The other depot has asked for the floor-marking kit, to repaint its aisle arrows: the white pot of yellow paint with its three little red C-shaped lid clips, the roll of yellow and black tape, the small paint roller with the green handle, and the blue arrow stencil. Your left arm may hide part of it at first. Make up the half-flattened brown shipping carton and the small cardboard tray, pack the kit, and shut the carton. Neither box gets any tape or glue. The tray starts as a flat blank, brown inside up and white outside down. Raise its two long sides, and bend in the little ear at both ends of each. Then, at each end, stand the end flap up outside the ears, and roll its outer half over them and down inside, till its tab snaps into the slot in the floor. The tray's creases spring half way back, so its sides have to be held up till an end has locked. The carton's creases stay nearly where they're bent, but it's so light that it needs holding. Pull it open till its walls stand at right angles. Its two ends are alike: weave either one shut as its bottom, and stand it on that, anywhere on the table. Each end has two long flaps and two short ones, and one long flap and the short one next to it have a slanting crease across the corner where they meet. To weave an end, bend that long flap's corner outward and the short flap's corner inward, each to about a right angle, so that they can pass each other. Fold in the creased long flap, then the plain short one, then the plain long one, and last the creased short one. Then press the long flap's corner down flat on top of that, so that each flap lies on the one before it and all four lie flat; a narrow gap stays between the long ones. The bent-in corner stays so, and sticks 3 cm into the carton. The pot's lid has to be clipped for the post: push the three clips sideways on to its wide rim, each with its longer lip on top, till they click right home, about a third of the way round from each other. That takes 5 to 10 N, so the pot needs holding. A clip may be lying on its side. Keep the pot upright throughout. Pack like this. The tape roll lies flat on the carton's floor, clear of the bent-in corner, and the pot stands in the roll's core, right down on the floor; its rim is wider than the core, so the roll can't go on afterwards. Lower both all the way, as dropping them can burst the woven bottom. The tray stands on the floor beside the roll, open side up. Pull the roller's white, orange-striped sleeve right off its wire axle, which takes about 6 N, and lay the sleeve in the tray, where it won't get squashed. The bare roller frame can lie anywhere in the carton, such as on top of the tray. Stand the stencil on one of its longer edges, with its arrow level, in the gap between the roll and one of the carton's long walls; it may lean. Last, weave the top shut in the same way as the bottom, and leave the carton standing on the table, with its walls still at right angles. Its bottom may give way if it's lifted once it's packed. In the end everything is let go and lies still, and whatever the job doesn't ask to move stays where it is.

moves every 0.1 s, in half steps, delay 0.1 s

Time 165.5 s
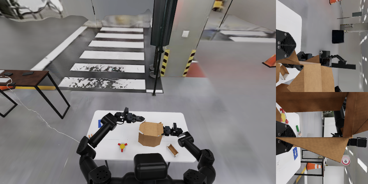C546 R541764382401500511511500599004e622732301 L518742396597523505505500400000e417725317

L453528508
L444532503
L454530506
L480544499
L495560493
